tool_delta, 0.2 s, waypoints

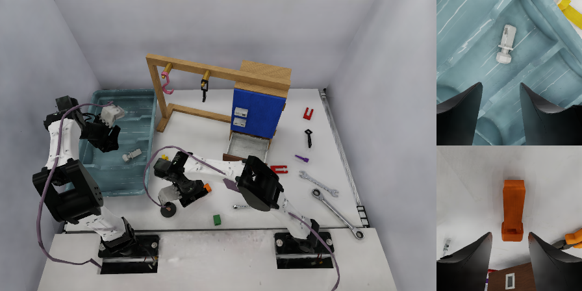R -58 901 361, 7 100 2, -51 2 86, 46. L -385 782 497, 35 82 45, 77 2 -64, 48. Camera 942, 1 85 53, 100 -1 0

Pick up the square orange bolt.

R499503508500500501501 L500500500499500499501
